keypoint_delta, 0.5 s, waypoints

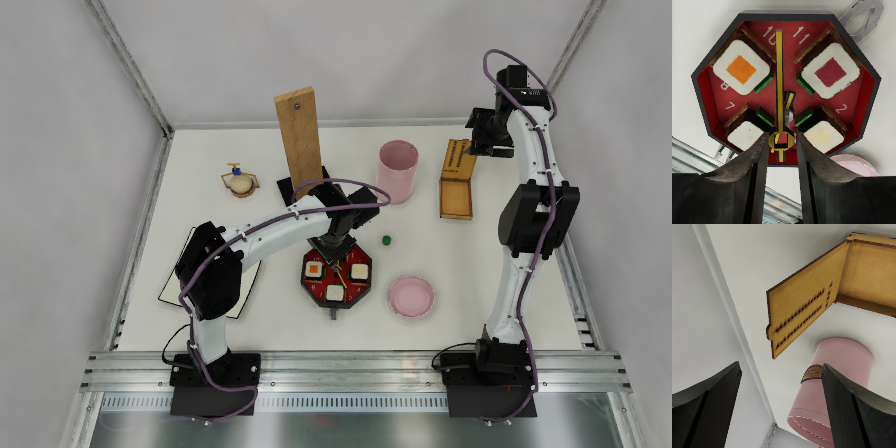R 319 789 687, 5 91 41, -12 41 -90, 61. L -33 855 390, -19 96 19, 75 2 67, 21. Camera 970, -3 87 49, 100 3 0

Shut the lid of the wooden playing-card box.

R500500500500498504499502496 L502502501487499488517501516
